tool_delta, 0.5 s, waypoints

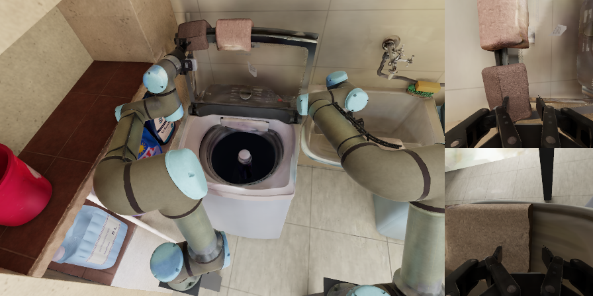R 443 938 605, 28 88 -37, -94 34 8, 71. L -214 576 870, 20 31 93, -7 95 -31, 50. Camera 1047, -11 83 55, 99 13 0

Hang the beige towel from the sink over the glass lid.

R500500500500500500499 L507455417500500500501
